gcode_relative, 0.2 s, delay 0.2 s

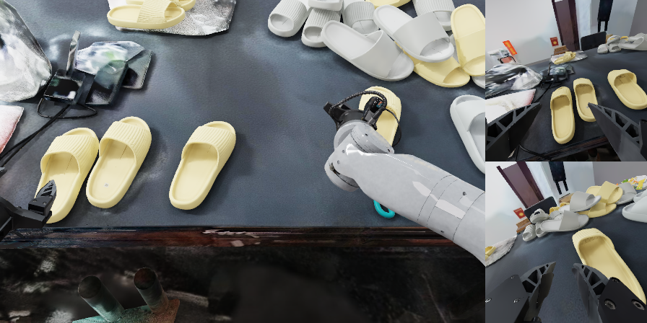R 602 -454 107, 76 -47 -45, -64 -65 -40, 32. L 560 215 197, 86 -32 -40, -43 -87 -24, 78. Camera 87 -29 756, 57 -18 -80, -30 -95 0

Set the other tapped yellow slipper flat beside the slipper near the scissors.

T1 G91 G1 X1.9 Y29.5 Z1.4 A0.2 B0.3 C-0.5 S33.7
T2 G91 G1 X0.0 Y0.0 Z0.0 A0.0 B0.0 C0.0 S78.8
